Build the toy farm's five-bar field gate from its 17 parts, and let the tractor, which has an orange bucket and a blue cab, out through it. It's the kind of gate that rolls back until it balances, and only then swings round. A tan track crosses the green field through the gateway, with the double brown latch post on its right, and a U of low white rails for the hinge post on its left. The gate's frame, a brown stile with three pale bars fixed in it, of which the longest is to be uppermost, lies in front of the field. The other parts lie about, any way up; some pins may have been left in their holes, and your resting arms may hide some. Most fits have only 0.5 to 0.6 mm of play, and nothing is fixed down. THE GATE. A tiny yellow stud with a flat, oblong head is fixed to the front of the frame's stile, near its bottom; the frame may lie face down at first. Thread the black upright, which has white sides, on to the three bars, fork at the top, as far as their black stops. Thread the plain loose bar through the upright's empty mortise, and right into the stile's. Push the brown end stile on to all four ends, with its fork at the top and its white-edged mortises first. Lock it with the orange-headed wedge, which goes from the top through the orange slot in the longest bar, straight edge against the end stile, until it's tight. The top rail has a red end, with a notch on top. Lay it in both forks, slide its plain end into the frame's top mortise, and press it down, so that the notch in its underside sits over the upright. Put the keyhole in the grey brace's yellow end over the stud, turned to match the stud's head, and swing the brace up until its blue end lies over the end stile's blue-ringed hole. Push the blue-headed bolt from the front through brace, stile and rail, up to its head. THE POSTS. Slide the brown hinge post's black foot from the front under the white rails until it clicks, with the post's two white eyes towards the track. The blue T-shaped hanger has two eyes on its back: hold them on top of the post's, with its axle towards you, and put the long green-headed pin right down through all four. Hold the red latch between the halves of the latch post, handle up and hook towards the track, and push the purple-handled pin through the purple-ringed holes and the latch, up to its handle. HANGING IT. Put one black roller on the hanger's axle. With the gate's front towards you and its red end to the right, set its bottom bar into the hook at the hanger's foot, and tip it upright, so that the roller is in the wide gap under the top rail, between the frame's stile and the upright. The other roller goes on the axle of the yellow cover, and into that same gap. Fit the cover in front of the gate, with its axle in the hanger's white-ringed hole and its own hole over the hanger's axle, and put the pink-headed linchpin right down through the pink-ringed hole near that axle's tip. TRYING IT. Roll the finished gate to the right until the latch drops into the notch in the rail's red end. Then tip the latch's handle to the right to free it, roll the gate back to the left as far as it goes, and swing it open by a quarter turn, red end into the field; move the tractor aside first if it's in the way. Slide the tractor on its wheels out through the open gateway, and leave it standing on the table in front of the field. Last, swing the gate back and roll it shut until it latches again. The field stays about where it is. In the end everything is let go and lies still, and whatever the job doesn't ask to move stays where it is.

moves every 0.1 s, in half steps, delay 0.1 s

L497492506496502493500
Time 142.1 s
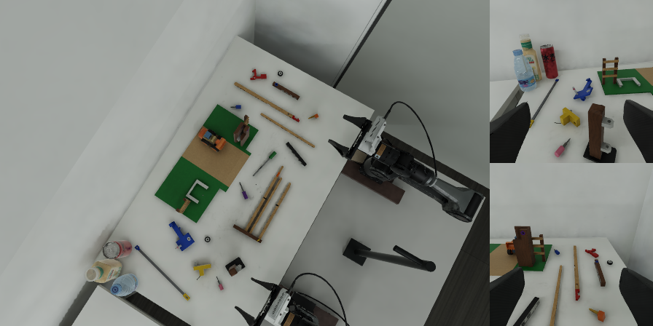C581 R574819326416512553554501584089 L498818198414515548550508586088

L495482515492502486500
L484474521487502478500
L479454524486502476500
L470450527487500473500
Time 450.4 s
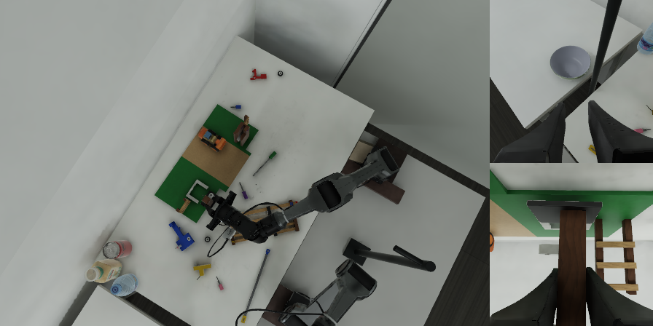C581 R466841270426549546447499415022 L493800154428565476468500595020

R499520505
R499524505
R499524505
R499522505
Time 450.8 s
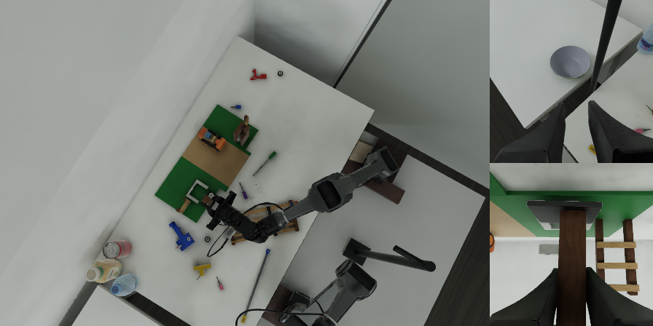C581 R466842271426548546446498416022 L493800154428565476468500595020

R498520504
R498518504
R498516504
R498516504
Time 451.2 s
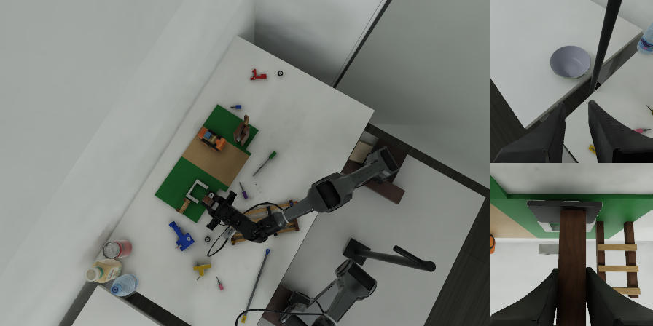C581 R466843271426548546446499416022 L493800154428565476468500595020

R498514504
R499510503
R501504502
hold
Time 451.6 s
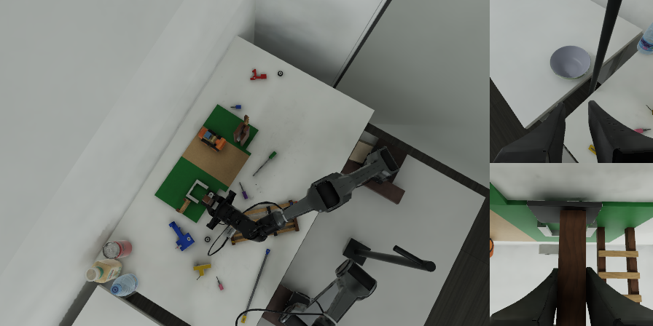C581 R465845271426549546447499415022 L493800154428565476468500595020

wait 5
R496498500
R492500502
R492498502
R494500501
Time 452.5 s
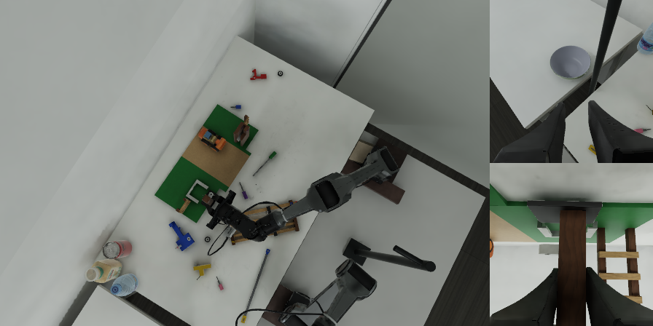C581 R465845271426549546447499415022 L493800154428565476468500595020

hold
hold
hold
R496502500
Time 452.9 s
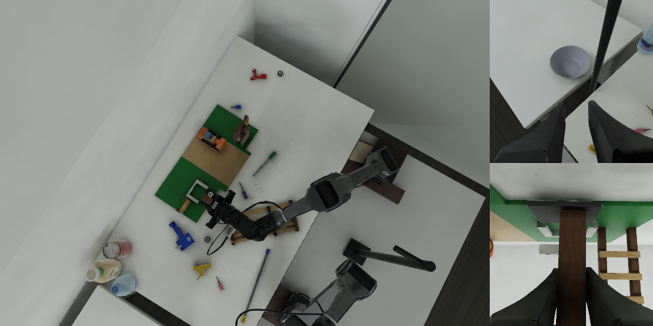C581 R465845272426549546447499415022 L493800154428565476468500595020

R496502500
R496502500
hold
hold
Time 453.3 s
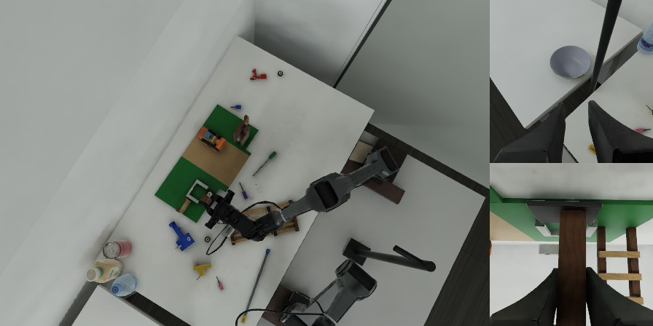C581 R464845272426549546447499415022 L493800154428565476468500595021

hold
hold
R501504502
R501504502
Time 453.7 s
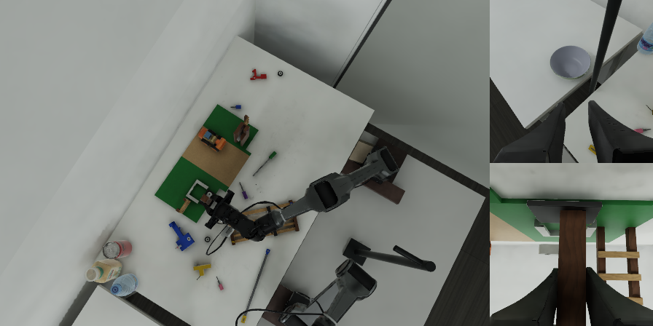C581 R464845272426549546447499415022 L493800154428565476468500595021

R501504502
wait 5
R499502503
R498502504
R494502506
R492502507
R492500507
R496502505
R498502504
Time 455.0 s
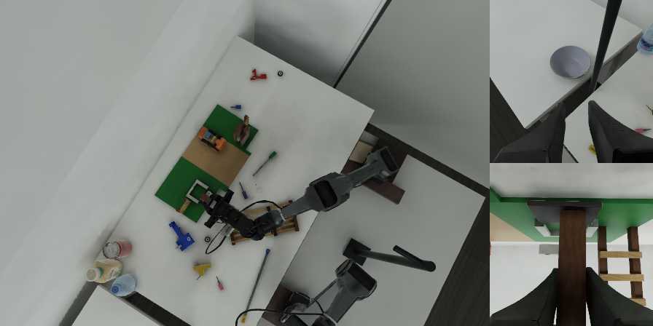C581 R463845272426549546447499415022 L493800154428565476468500595021

R496502505
R496502505
R498502504
R498502504
R498502504
R498502504
R498502504
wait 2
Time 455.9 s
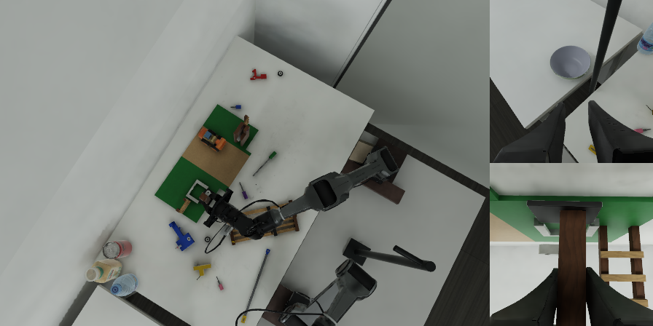C581 R463845273426549546447499415022 L493800154428565476468500595021

hold
R498502501
R495502503
R495500503
hold
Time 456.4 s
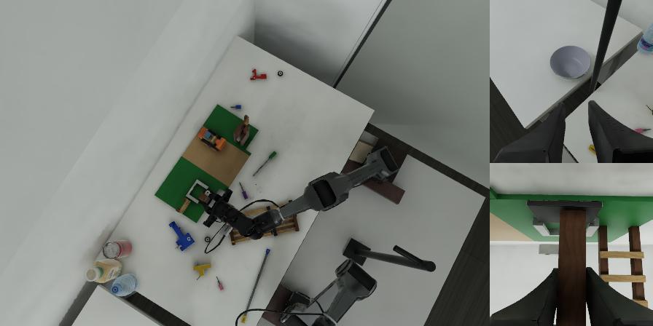C581 R462845273426549546447499415022 L493800154428565476468500595021

hold
hold
hold
R498500501
R495502503
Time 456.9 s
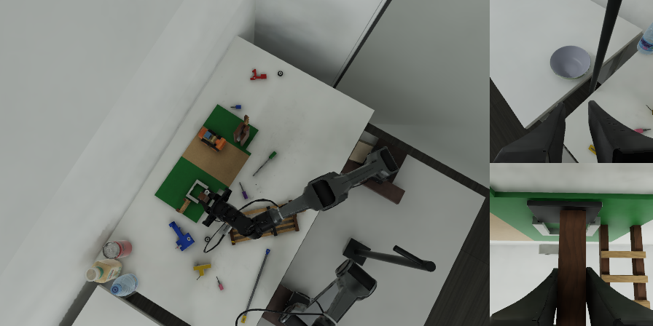C581 R462845273426549546447499415022 L493800154428565476468500595021

R493502504
R492502507
R496502505
hold
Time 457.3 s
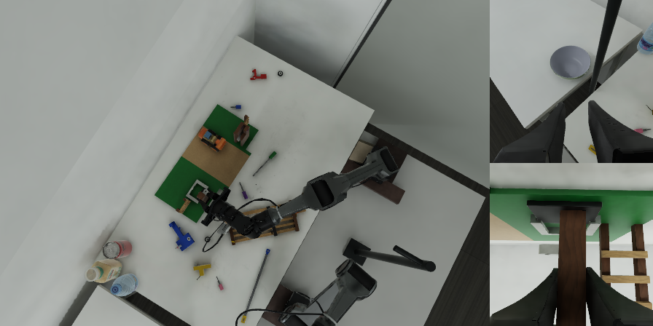C581 R461845274426549546447499415022 L493800154428565476468500595021

R498502501499500498515
R498502501499500498515
R498502501499500498513
R501498497
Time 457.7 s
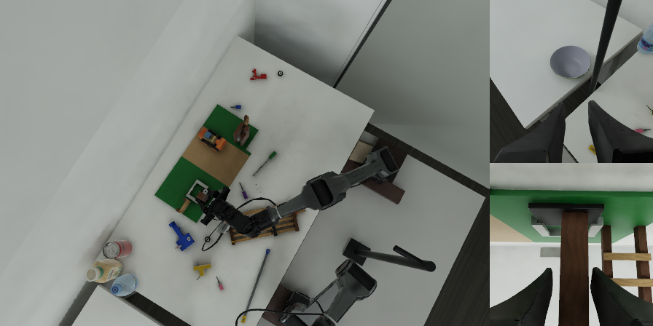C581 R460846275426550546447499415035 L493800154428565476468500595021

R501492495
R501492495
R500494496
R515484486501500502500
R529476478
R540472474
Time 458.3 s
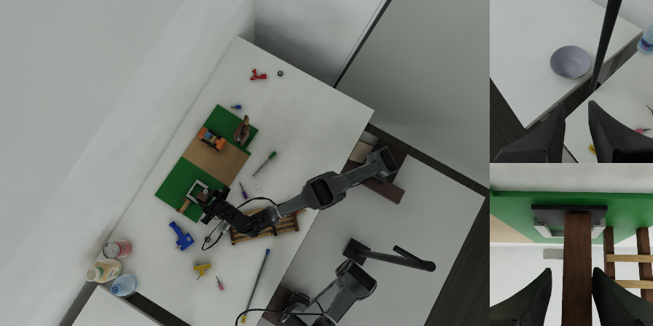C581 R461846275427550546447500415036 L493800154428565476468500595021

R545472469
R546470471497506502500
R547470477491510505500
R534474487481518511500
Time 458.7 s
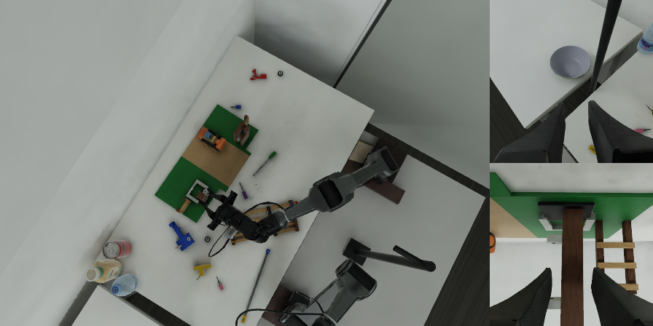C581 R467841270426550546446498416036 L493800154428565476468500595021

R525484495471522515500
R515496505465528519500
R510502513463530520500
R508506514463530520500
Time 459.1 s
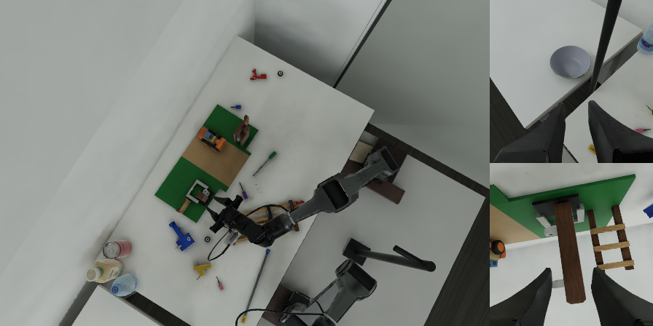C581 R471837268427550545439480423036 L493800154428565476468500595021

R505506513462530518500
R504508511462528518464
R501508509461528521464
R500506507461528521479
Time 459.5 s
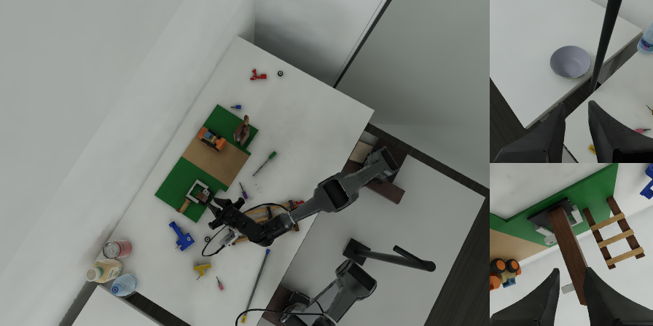C581 R471838269428552546432460439011 L493800154428565476468500595021

R499508505459528522500
R499510503459528522500
R498510504459530522500
R497510502459528522500
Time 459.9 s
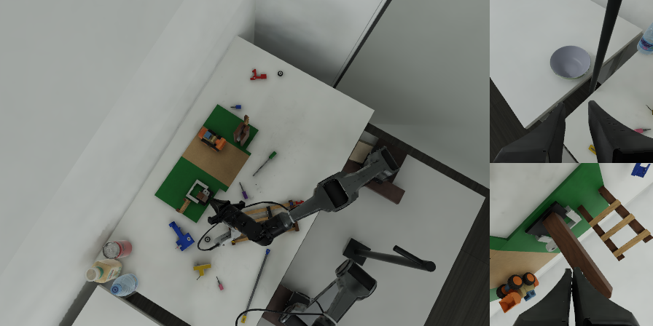C581 R472839269430554547429442460000 L493800154428565476468500595021

R498510504459528522500
R498514504460530519500
R499516503460530519500
R498516501458530520500
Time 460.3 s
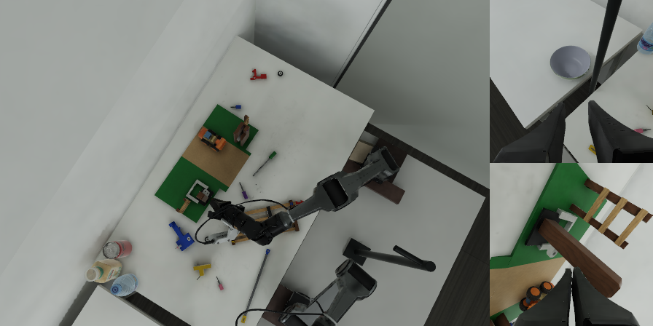C581 R472839270431555547432429482000 L493800154428565476468500595021

R499518503461530521500
R497520502461530521500
R497520502461530521500
R497522502460530519500
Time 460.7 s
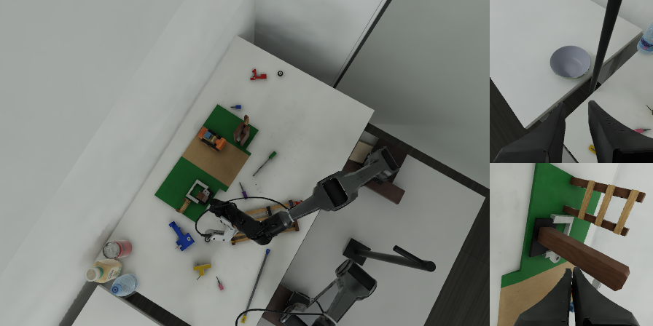C581 R473840270432557547441420511000 L493800154428565476468500595021

R498522501460530519500
R497522499460530519500
R497520499458530520500
R495522499458530520500
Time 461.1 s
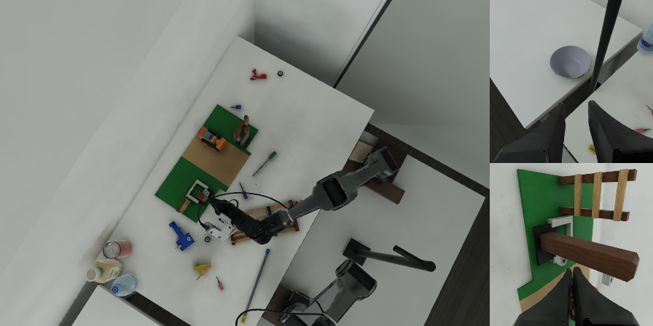C581 R473842270434559547453419536000 L493800154428565476468500595021

R495522499458530520500
R495522499461532521500
R494522497461532521500
R495522496460532519500
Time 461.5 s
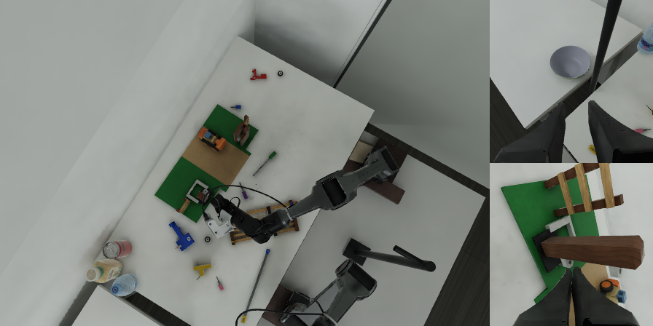C581 R473844270436561546470424558000 L493800154428565476468500595021

R496522498460532519500
R497520499460532519500
R496520500461532521500
R495522499461532521500
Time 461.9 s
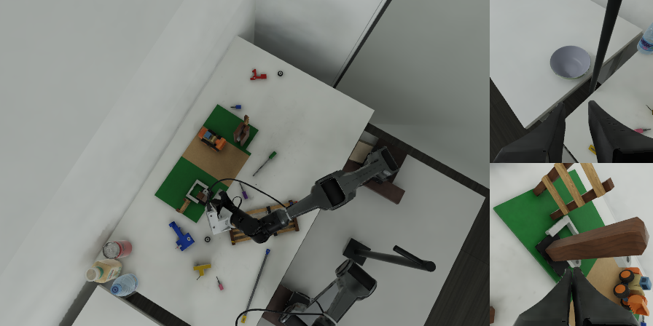C581 R474846269438563546489435575000 L493800154428565476468500595021

R494524497460532519500
R495526496460532519500
R495526496460532519500
R492524495461532521500
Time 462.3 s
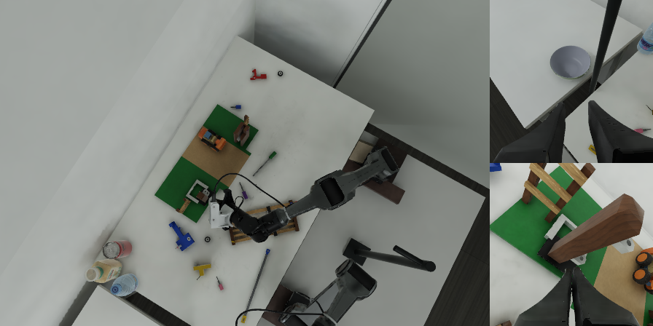C581 R474848269439565545510450586000 L493800154428565476468500595021

R492524495460532519500
R492526495460532519500
R492526495460532519500
R492528495461532521500
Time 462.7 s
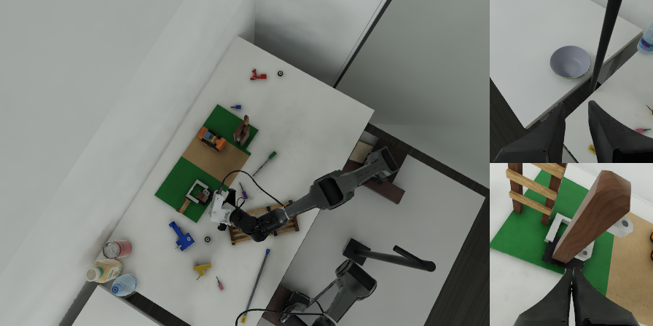C581 R474850269441568544531469590000 L493800154428565476468500595021

R492530495463532520500
R494536497465530516500
R493540500469526514500
R493534500477518509500
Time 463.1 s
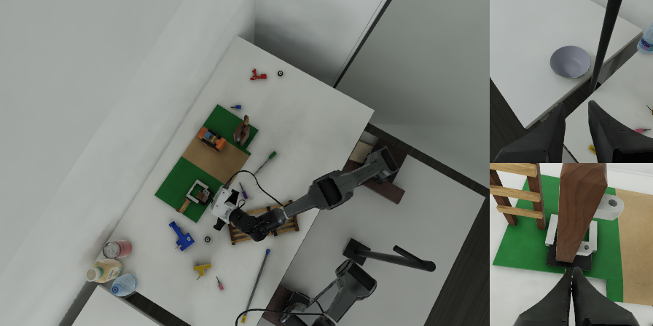C581 R473853268441569542549489586000 L493800154428565476468500595021

R491530501485510506500
R489528502492504502500
R486526504493502504500
R484526505495502503500
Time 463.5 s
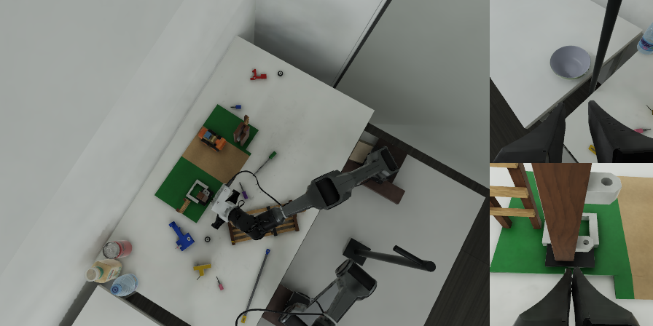C581 R472856268442570542555495584000 L493800154428565476468500595021

R484522505495502503500
R486518504
R487512501
R490508499
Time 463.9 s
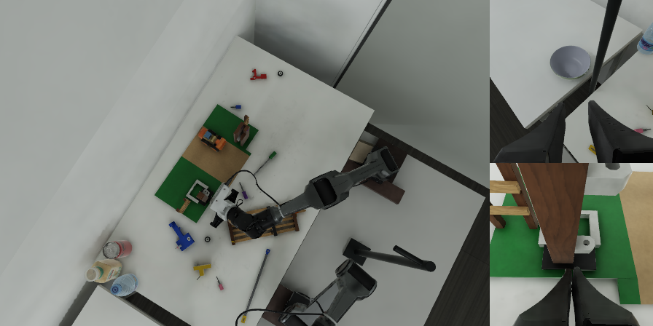C581 R471858269443570542556496583000 L493800154428565476468500595021

R492508498
R495508499
R495508499
R495506499
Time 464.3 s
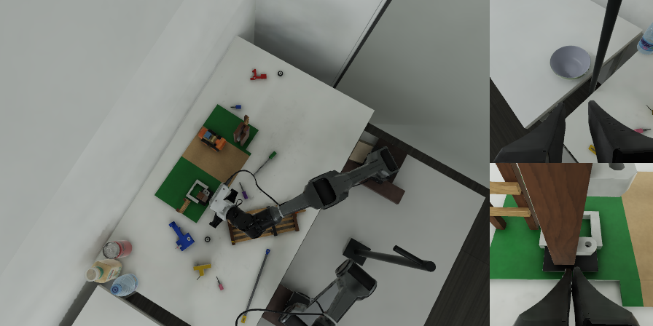C581 R470859269442570541556497583000 L493800154428565476468500595021

R497506499
hold
hold
hold
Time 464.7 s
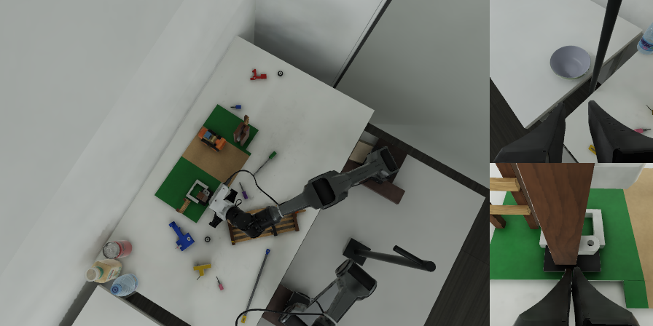C581 R470860269442570541556498583000 L493800154428565476468500595021

hold
R495500503
R492502507502502499500
R487502510
R485502514
R486502515
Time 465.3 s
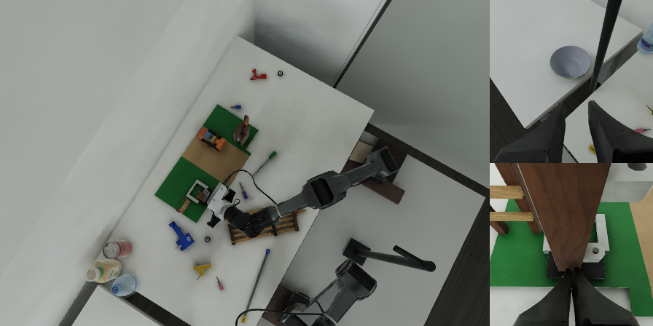C581 R468860269441570540556499583000 L493800154428565476468500595021

R487502517
R486500520
R485498523
R491498519
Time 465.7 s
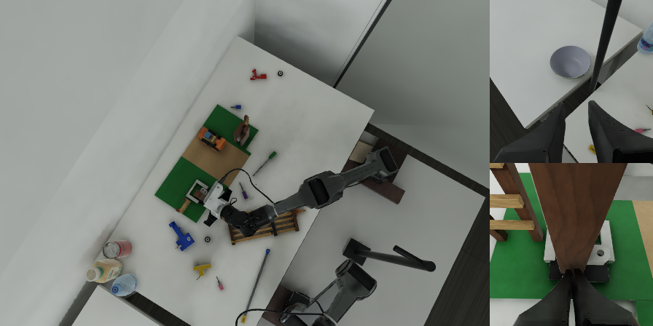C581 R465861270441570540555499583000 L493800154428565476468500595021

R489496520
R489494520
R491494519
R490494518
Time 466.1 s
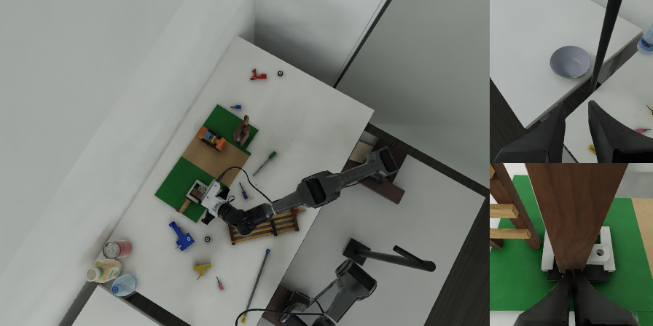C581 R463861272442570541556498583000 L493800154428565476468500595021

R491494517
R495494515
R498492513
R499492510
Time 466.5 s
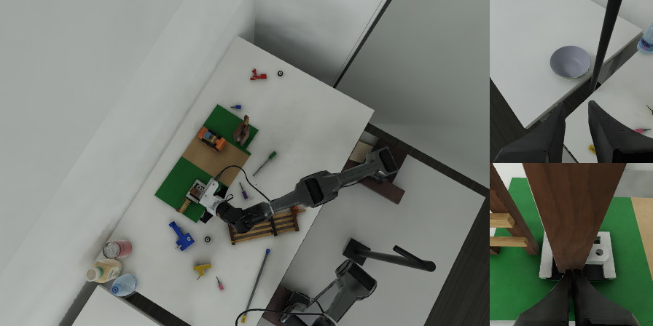C581 R462861273442570541556498583000 L493800154428565476468500595021

R499494510
R499492510
R499492510
R499494510
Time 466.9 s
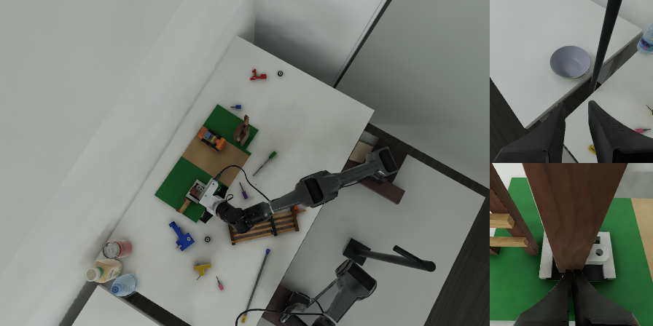C581 R462861273442571541556498583000 L493800154428565476468500595021

R501494509
R500494504
R501496497
R501496497
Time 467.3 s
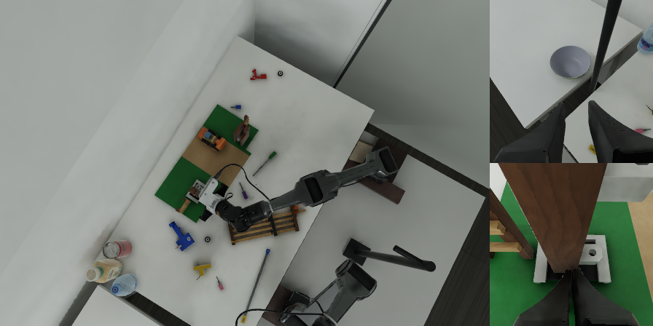C581 R462861275443571542556497582000 L493800154428565476468500595021

R501496497
R501496497
R501496497
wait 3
R505494485498496501500
R513486474498496504500
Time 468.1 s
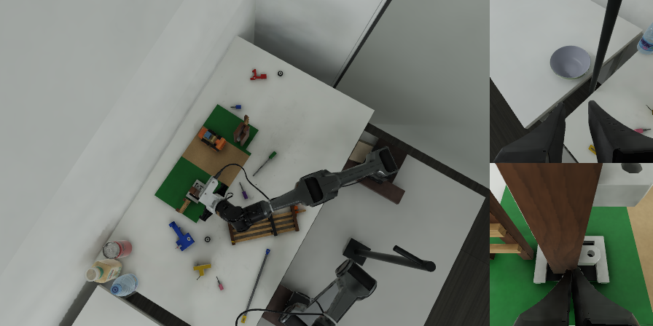C581 R462860275443571542557497582000 L493800154428565476468500595021

R514486473498496504500
R512490472498496504500
R511494471498496504500
R510500473
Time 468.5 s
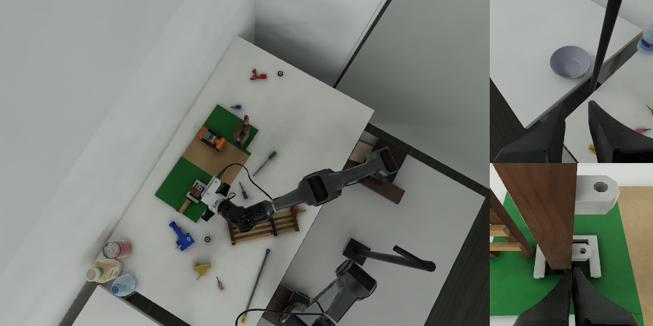C581 R464857275443570542557498582000 L493800154428565476468500595021

R506502478
R502504483
R500506484
R500508484
